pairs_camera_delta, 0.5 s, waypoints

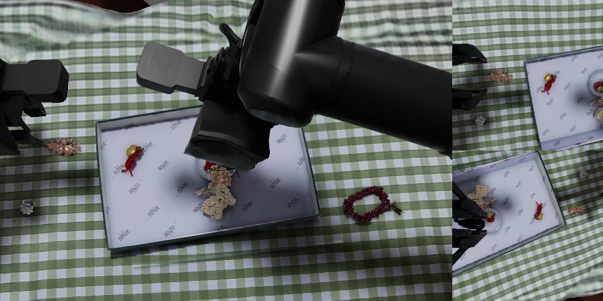R -20 -33 811, -25 23 94, 24 -93 29, 16. L -299 -36 853, 20 30 93, -3 95 -30, 39. Camera 904, 0 -30 -95

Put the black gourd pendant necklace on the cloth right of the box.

R: position x=+29 y=-3 z=+2 rotation rx=-0.5 ry=+0.6 rz=-0.1 grip=-16 | L: position x=+0 y=+0 z=+0 grip=-1
